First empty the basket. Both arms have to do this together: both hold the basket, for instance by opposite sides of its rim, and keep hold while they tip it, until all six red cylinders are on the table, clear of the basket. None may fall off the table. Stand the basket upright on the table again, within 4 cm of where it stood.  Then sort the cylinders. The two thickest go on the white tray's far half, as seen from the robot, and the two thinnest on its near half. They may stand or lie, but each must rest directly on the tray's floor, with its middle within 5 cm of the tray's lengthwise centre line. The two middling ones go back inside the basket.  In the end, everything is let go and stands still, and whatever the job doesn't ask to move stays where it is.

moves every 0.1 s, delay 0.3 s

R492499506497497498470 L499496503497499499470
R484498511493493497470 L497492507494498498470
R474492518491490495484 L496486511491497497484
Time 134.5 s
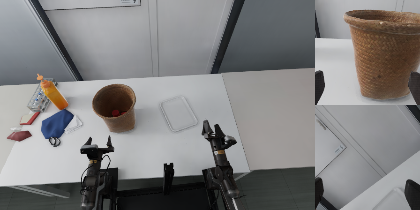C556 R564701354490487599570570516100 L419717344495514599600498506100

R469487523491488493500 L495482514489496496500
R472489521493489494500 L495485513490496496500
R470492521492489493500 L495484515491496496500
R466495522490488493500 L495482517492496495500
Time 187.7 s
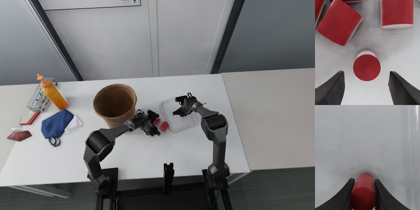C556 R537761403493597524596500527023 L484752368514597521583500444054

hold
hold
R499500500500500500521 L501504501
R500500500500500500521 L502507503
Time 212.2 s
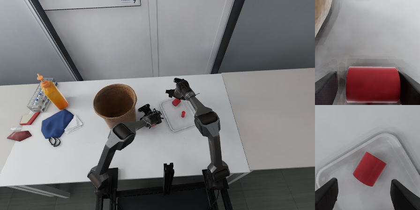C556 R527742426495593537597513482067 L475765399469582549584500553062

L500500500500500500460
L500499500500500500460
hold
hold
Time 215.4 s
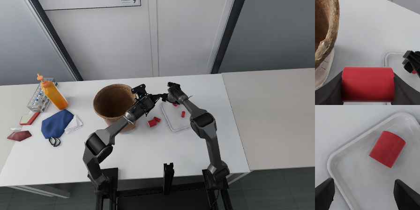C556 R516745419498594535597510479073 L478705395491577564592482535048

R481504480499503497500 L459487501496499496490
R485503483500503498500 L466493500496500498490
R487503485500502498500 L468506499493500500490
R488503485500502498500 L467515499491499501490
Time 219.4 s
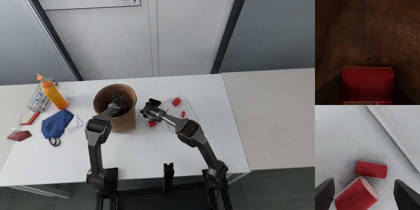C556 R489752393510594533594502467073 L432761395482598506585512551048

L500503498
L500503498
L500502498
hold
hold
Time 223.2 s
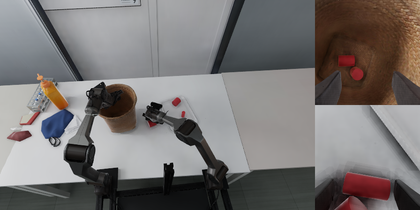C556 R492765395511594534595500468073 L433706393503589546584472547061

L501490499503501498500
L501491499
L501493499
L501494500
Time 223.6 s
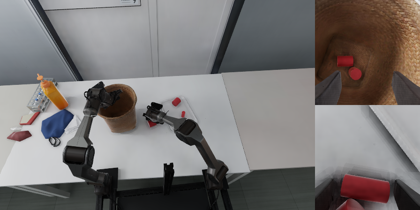C556 R492765395511594533595500468073 L433704393504588548583470547061

L501494500
L501494500
L501495500
L501496500
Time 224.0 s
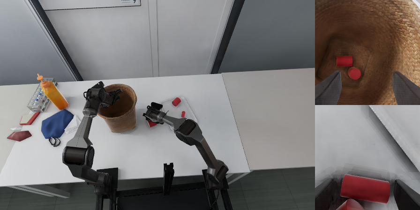C556 R492766395511594533595500468073 L433703393505587549583470546061

L500497501
hold
hold
hold
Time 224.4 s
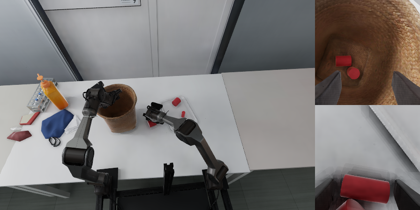C556 R492766395511594533595500468073 L433702393506587549583469545061

hold
hold
R500499500500500500460
R500499500500500500460
R500499500500500500460
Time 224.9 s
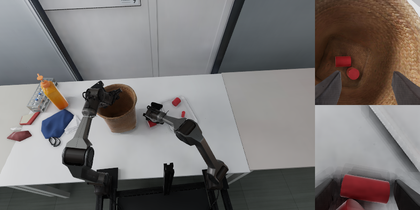C556 R492766395511594533595500468073 L433702393506587550583468545061

R500500500500500500460
R500500500500500500460
R500499500500500500460
hold
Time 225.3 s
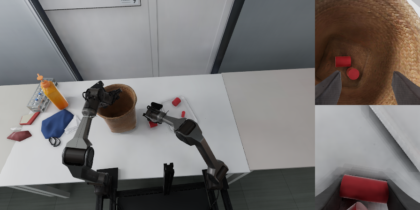C556 R492766395511594533595500468051 L433702393506587550583468545061

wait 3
R499486498
R499473496
R498456493
R498443490
R506451489498497501490
R514464488496496502490
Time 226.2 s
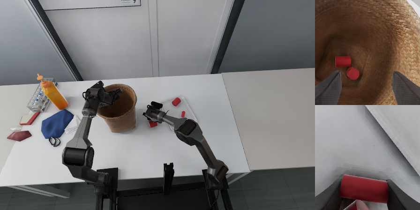C556 R492762396511593534595500467051 L433702393506587550583468545061

R525484489494494502490
R538499492493494501490
R532504495494495500490
R530506497495495501490
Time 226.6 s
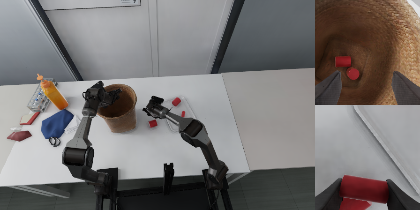C556 R495747394509594533595502470051 L433702393506587550583468545061

R531507497496495502490
R524505497497496502490
R525506498497496502490
R527507498497496502490
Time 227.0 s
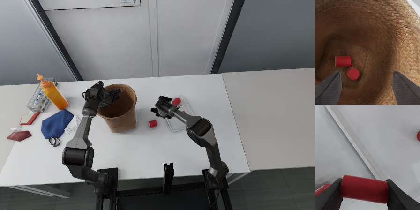C556 R507748393509596526596498474051 L433702393506587550583468545061

R530509497497496502490
R530510497497496502490
R527510497497496502490
R524509497497496502490
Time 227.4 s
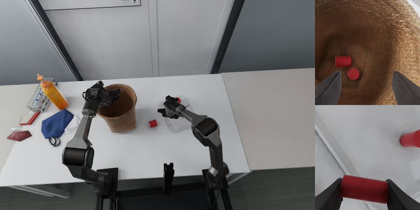C556 R518751393507597523597498477051 L433702393506587550583468545061

R522509498498496503490
R520508498498496503490
R517509498499496503490
R514510498499496502490
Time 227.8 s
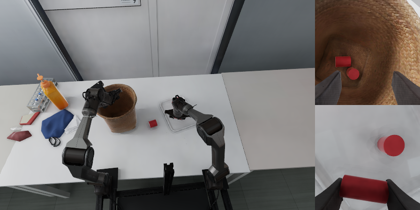C556 R528755393506598519598498480051 L433702393506587550583468545061

R508507498500497502490
R503508499
R500509499
R499509499
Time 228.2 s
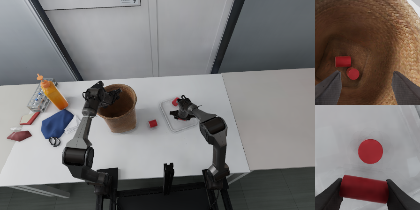C556 R535758392504599516599499483051 L433702393506587550583468545061

R499510499
R498512499
R498512498
R498512498
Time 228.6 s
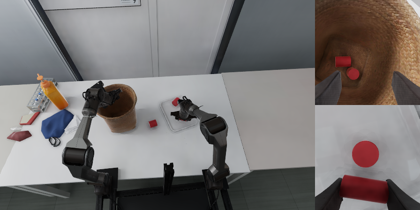C556 R536760393503598518599500484051 L433702393506587550583468545061

R499512498
R499509498
R499506498
R499504498
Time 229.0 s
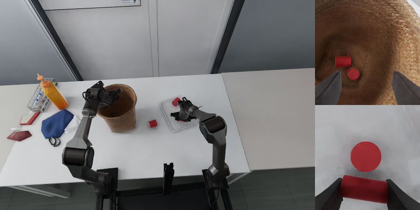C556 R536763393503598518599500485051 L433702393506587550583468545061

R499503498
R499503498
R499503498
R499503498
R499502499
hold
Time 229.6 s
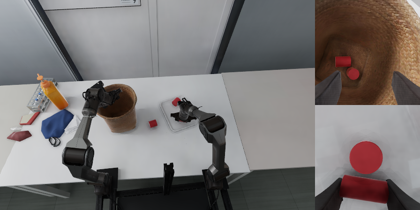C556 R536764393503598518599500485051 L433702393506587550583468545061

hold
hold
hold
R500500500499499500521
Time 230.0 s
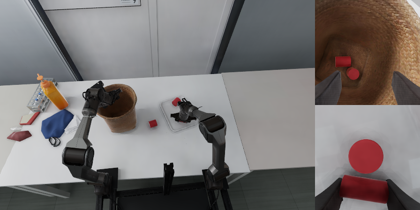C556 R536765392502599517599500484051 L433702393506587550583468545061

R500500500499499500521
R500499500500500500516
hold
hold
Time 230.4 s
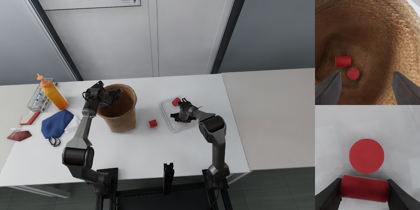C556 R536765392502599517599500485061 L433702393506587550583468545061

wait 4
R500487499
R500474497
R492467496500497500500
R485467495501494500500
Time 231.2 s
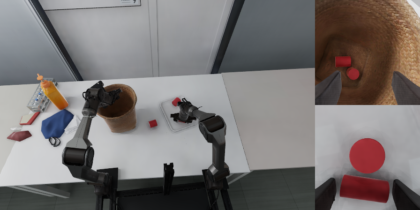C556 R536765392502599517599500485069 L433702393506587550583468545061

R472476494501490500500
R461485493501486500500
R465491495501488500500
R464493495502488500500
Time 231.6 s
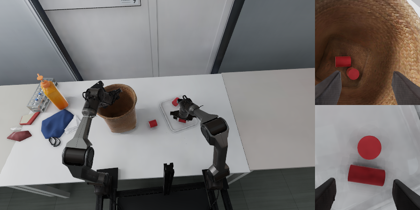C556 R534756391502599517599500487069 L433702393506587550583468545061

R462496494501488500500
R472498496501491500500
R471499495501490500500
R469500495501490499500
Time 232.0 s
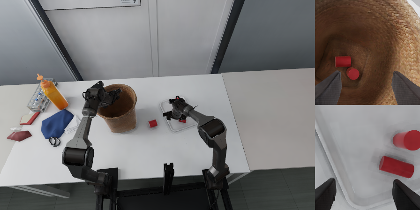C556 R522752389499598519600501500069 L433702393506587550583468545061

R466499495501489499500
R465499494501489499500
R468499495501490500500
R470500495501490500500
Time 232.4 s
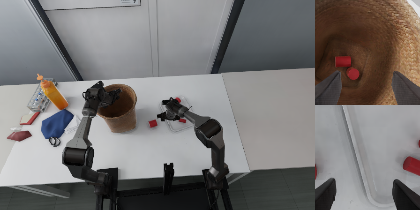C556 R512751387496598520600502510069 L433702393506587550583468545061

R473501496501490499500
R474502496501491499500
R476502496501491499500
R479503496501492499500
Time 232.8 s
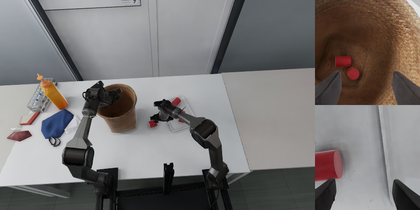C556 R501750386494598521598502519069 L433702393506587550583468545061

R486503497501494499500
R488503498501495499500
R488503499501495499500
R489503499501495499500
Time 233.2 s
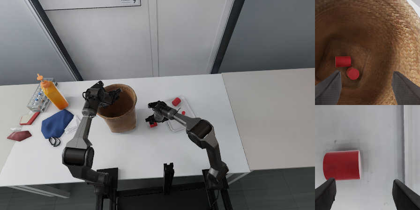C556 R494750384492597522596502527069 L433702393506587550583468545061

R489503498501495499500
R490503498501495499500
R491503499501496499500
R491503499501496499500
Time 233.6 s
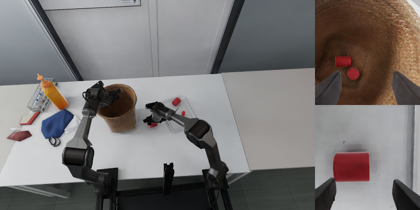C556 R491751384491597522595502530069 L433702393506587550583468545061

R492503499501496499500
R494502499501497499500
R496502499
R497502500
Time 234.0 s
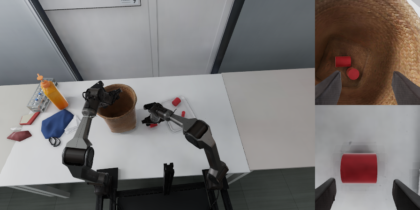C556 R488751383491597522595502532069 L433702393506587550583468545061

R498502500
R498502500
R498501500
hold
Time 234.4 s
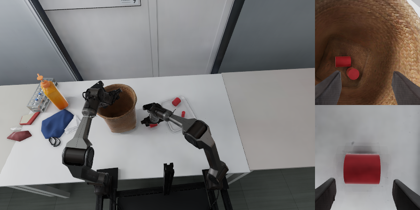C556 R487752383491597523594501533069 L433702393506587550583468545061

hold
hold
hold
R499504502500499500500
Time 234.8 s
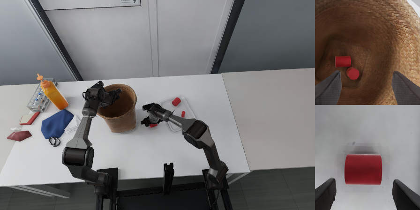C556 R487752383491597523594501534069 L433702393506587550583468545061

R498508504500498500500
R497514506
R496517507
R496512505
R497510505
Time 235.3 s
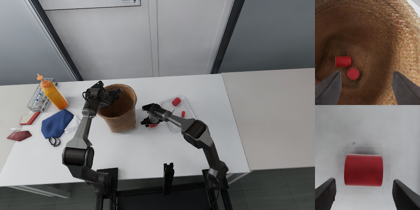C556 R487754383492597522593500536069 L433702393506587550583468545061

R498509505
R498509506
R499509505
R500509505
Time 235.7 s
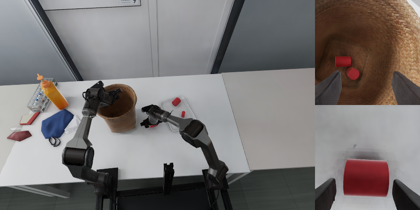C556 R485758384491597522593500537069 L433702393506587550583468545061

R500508506
R501508505
R501508505
R501505505
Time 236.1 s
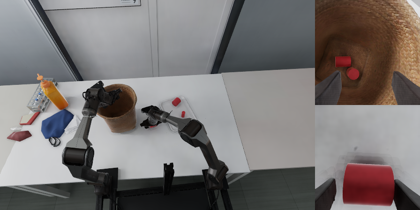C556 R485762385491597522593500537069 L433702393506587550583468545061

R502503504
R502501503
R502500504
R502500503
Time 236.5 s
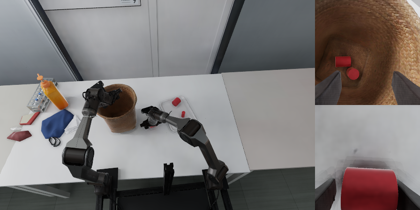C556 R484764385491597522593500537069 L433702393506587550583468545061

R502500503
R502500502
hold
hold
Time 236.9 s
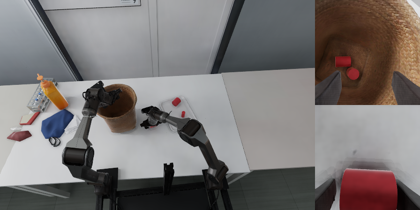C556 R484764386491597522593500537069 L433702393506587550583468545061

hold
hold
hold
hold
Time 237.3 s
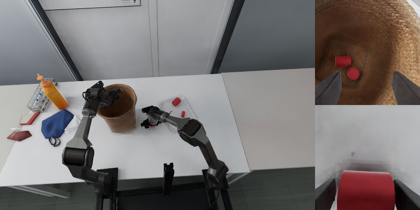C556 R485764386491597523593500537069 L433702393506587550583468545061

hold
R499499500500499500460
R499499500500499500460
R500499500500499500460
R500499500500499500460
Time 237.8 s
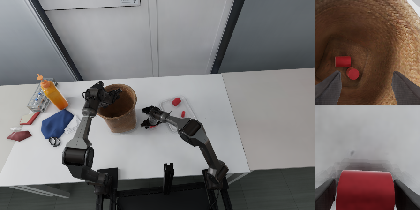C556 R485764386491597522593500537062 L433702393506587550583468545061

R500499500500500500460
R499499500500500500460
hold
hold
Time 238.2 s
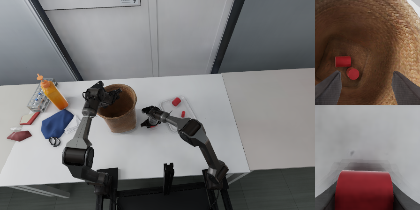C556 R485764386491597522593500537049 L433702393506587550583468545061

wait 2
R500486499
R501474497
R506467500500501500490
R509466504500503501490
R519477514500506501490
R529487522499509501490
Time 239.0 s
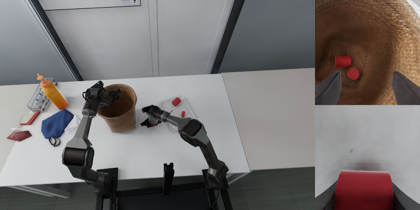C556 R486760386492597522593500537049 L433702393506587550583468545061

R525494519499508500490
R526497520499508500490
R527498522500507500490
R521499517500505500490
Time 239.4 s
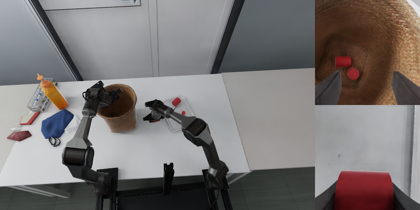C556 R492753391493597523595500531049 L433702393506587550583468545061

R524502519500506500490
R525504520500506500490
R527505522499507500490
R528506523499507500490
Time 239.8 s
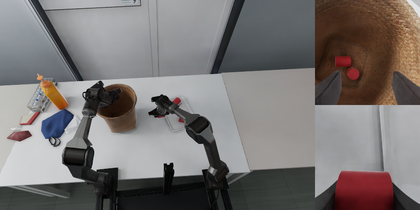C556 R500752398494597524597500523049 L433702393506587550583468545061

R526506521499507500490
R524506518500506500490
R521506516499506500490
R519506516499506501490
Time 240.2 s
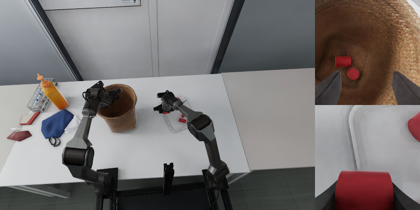C556 R509753406496597525599500515049 L433702393506587550583468545061

R517507515500505501490
R516509512499505501490
R510508508499503500490
R504510506
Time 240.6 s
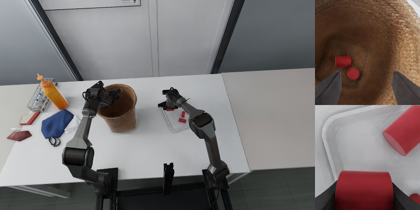C556 R516754412498597525600500508049 L433702393506587550583468545061

R501512504500501501490
R501511503
R501511503
R501513501
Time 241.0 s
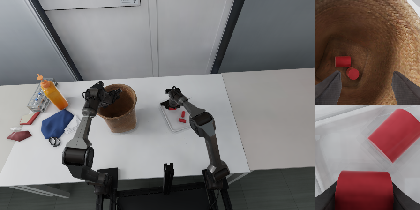C556 R519757414499597524600500505049 L433702393506587550583468545061

R500514500
R500512500
R500511500
R500512500
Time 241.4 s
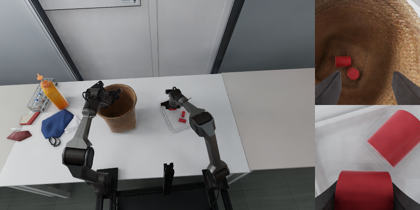C556 R519759415499597525600500504049 L433702393506587550583468545061

R500510500
R500508499
R500506499
R500505499
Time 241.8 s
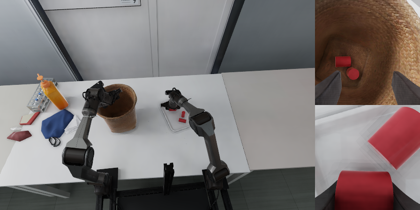C556 R519761415499597525600500505049 L433702393506587550583468545061

R500505499
R500505499
R500504500
R500503500
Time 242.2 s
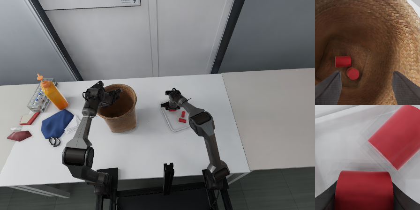C556 R519762415499597525600500505049 L433702393506587550583468545061

hold
hold
hold
hold
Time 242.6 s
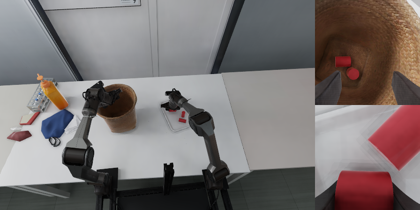C556 R519763415499597524600500505049 L433702393506587550583468545061

R500500500500501500521
R500500500500501500521
R500500500500501500516
hold
hold
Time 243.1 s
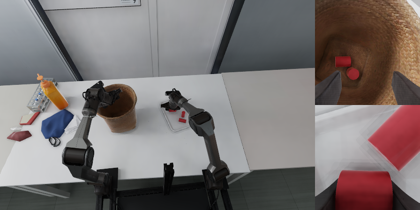C556 R519763415498597524600501504058 L433702393506587550583468545061

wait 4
R500487497
R500473495
R500452493502496500500
R499435493504492500500
R498428495506488501500
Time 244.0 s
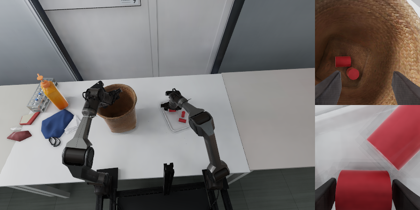C556 R520762415499597524600501503067 L433702393506587550583468545061

R498428495506486501500
R499438494506487501500
R500446494505488501500
R501465495503492500500
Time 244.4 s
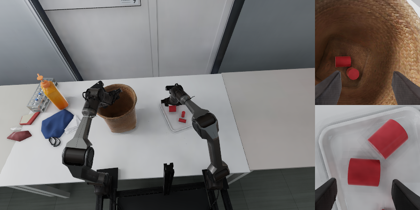C556 R519744414496596528599501510067 L433702393506587550583468545061

R501481497501496500500
R500492498
R500495498
R500495499
